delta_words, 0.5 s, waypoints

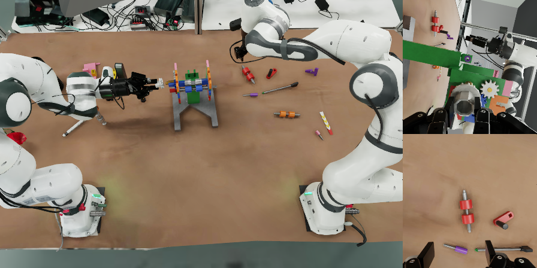R 222 962 806, 12 98 14, 93 -16 34, 72. L -200 919 621, 99 2 13, -1 -98 21, 27. Camera 1172, 0 92 39, 100 0 0

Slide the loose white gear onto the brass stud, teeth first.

R right 15 down 101 away 13 tipnear 2 ccw 5 tipright 7 close 1 L right 0 close 27
